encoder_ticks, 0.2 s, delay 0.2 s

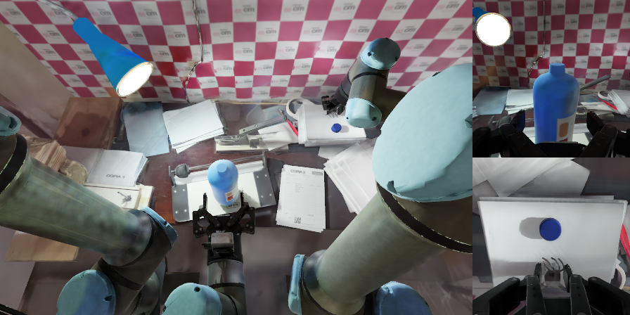R joints 75 -71 115 -147 -88 -16, 594 -317 70, 23 -2 -97, -3 100 -3, 35. L joints -32 -101 143 -66 -40 19, 242 51 171, 96 9 -26, 10 -100 0, 88. Camera 71 -4 748, 43 4 -90, 4 -100 -3
2899,1239,3355,370,1043,1866,35,1686,893,3677,1300,1590,2268,88

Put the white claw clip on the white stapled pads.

2900,1243,3350,379,1041,1866,51,1686,893,3677,1300,1590,2268,88
